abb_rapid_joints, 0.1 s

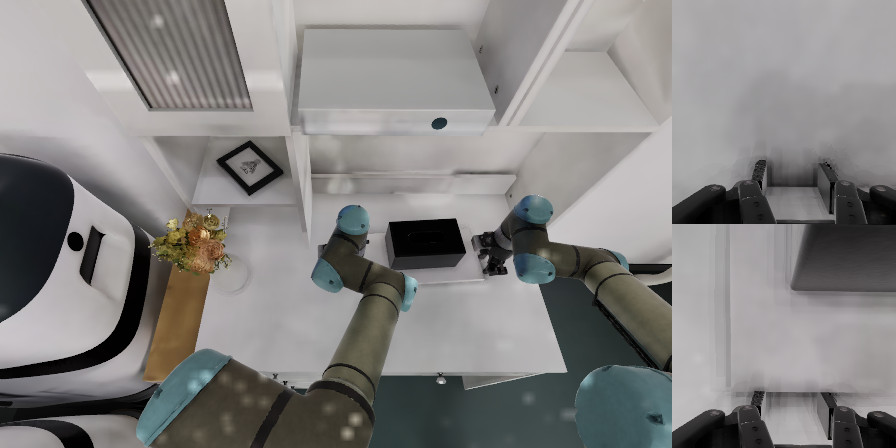R joints 81 -49 82 -124 -91 78, 716 -289 16, 0 -1 -100, 100 7 0, 45. L joints 65 -50 84 -124 -90 62, 684 137 13, -1 1 -100, 100 7 -1, 45. Camera 303 175 951, 51 0 -86, 0 -100 0
T_ROB_R: MoveAbsJ [80.5,-48.8,82.5,-124.0,-90.8,77.6], vmax, fine, tool0;
T_ROB_R: g_MoveTo 45.1;
T_ROB_L: MoveAbsJ [65.1,-49.5,84.3,-124.2,-90.2,61.8], vmax, fine, tool0;
T_ROB_L: g_MoveTo 44.7;

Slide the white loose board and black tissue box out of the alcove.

T_ROB_R: MoveAbsJ [82.0,-52.5,89.1,-126.4,-90.5,74.2], vmax, fine, tool0;
T_ROB_R: g_MoveTo 44.8;
T_ROB_L: MoveAbsJ [63.8,-57.3,98.2,-131.1,-90.4,56.0], vmax, fine, tool0;
T_ROB_L: g_MoveTo 44.6;
